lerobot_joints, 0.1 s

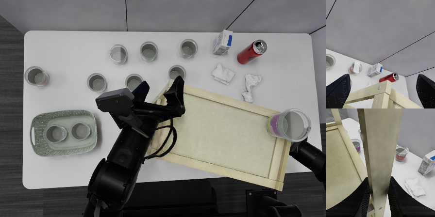R joints -1 69 -43 75 42 -96, 321 -168 274, 63 65 -42, 72 -69 0, 21. L joints -21 80 -92 -8 41 -35, 396 136 446, 80 -41 -43, -2 -74 67, 83. Camera 307 189 935, 8 -11 -99, -2 -99 11
{"right_j1.pos": -0.9, "right_j2.pos": 69.0, "right_j3.pos": -43.5, "right_j4.pos": 75.0, "right_j5.pos": 42.3, "right_j6.pos": -96.2, "right_grip.pos": 21, "left_j1.pos": -20.9, "left_j2.pos": 79.5, "left_j3.pos": -92.3, "left_j4.pos": -8.1, "left_j5.pos": 41.4, "left_j6.pos": -35.0, "left_grip.pos": 83}

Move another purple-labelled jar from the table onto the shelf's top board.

{"right_j1.pos": -0.9, "right_j2.pos": 69.0, "right_j3.pos": -43.5, "right_j4.pos": 75.0, "right_j5.pos": 42.3, "right_j6.pos": -96.2, "right_grip.pos": 16, "left_j1.pos": -14.7, "left_j2.pos": 79.1, "left_j3.pos": -79.4, "left_j4.pos": -10.9, "left_j5.pos": 28.7, "left_j6.pos": -44.0, "left_grip.pos": 83}
